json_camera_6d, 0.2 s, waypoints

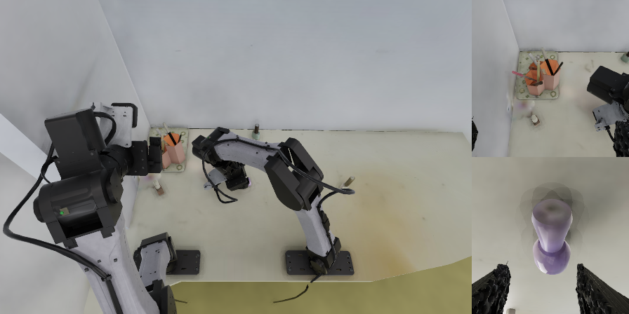R 23 80 895, 37 41 84, -25 -82 51, 49. L -212 -26 551, -2 -33 94, 100 3 3, 94. Camera 856, 3 -52 -85
{"right": {"position": [0.023, 0.080, 0.895], "rotation": [-0.894, 0.402, 0.200, -0.254, -0.821, 0.512], "gripper": 0.049}, "left": {"position": [-0.212, -0.026, 0.551], "rotation": [0.034, -0.943, -0.332, 0.999, 0.026, 0.028], "gripper": 0.094}}

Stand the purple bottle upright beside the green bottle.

{"right": {"position": [0.031, 0.085, 0.916], "rotation": [-0.897, 0.398, 0.194, -0.255, -0.822, 0.509], "gripper": 0.049}, "left": {"position": [-0.212, -0.026, 0.550], "rotation": [0.034, -0.943, -0.331, 0.999, 0.026, 0.028], "gripper": 0.094}}
